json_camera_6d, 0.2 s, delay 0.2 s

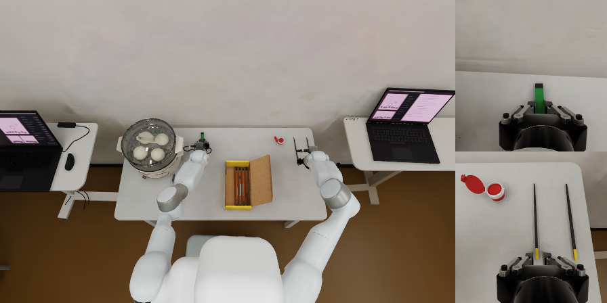R 437 63 1509, -2 6 100, 100 -2 2, 19. L -161 -78 1592, -5 -44 89, 100 -6 3, 18. Camera 1413, 0 -43 -90
{"right": {"position": [0.437, 0.063, 1.509], "rotation": [-0.021, -0.998, 0.060, 1.000, -0.020, 0.023], "gripper": 0.019}, "left": {"position": [-0.161, -0.078, 1.592], "rotation": [-0.041, -0.894, -0.447, 0.998, -0.059, 0.026], "gripper": 0.018}}

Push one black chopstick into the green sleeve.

{"right": {"position": [0.436, 0.064, 1.521], "rotation": [-0.033, -0.997, 0.067, 0.999, -0.032, 0.017], "gripper": 0.018}, "left": {"position": [-0.161, -0.078, 1.592], "rotation": [-0.039, -0.894, -0.447, 0.998, -0.057, 0.027], "gripper": 0.000}}
